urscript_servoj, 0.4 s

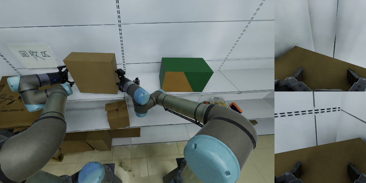R joints 122 -81 110 -197 -91 -79, 515 175 643, 83 51 -22, -28 4 -96, 88. L joints 116 -86 104 -153 -148 118, 558 468 644, 71 -60 -38, 43 -6 90, 87. Camera -90 67 1123, 69 -4 -72, -7 -100 -1
servoj([2.1312, -1.4127, 1.9209, -3.4440, -1.5813, -1.3793]) # right
rq_move(0) # right
servoj([2.0178, -1.4986, 1.8112, -2.6650, -2.5760, 2.0558]) # left
rq_move(0) # left

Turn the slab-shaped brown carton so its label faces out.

servoj([2.0762, -1.5288, 1.8721, -3.1268, -1.4650, -1.2785]) # right
servoj([1.9704, -1.5803, 1.6952, -2.2644, -2.4586, 2.0942]) # left
rq_move(2) # left
